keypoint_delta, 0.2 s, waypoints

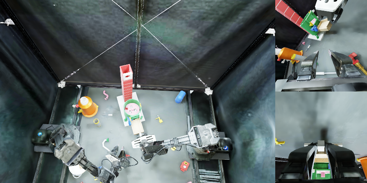R 66 1156 241, -13 86 49, -96 1 -28, 13. L -66 1152 168, 28 34 90, 66 61 -43, 34. Camera 1226, 4 90 44, 100 -4 0

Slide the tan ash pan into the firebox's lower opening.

R495501512485499496511498503 L499504498501496502501495502
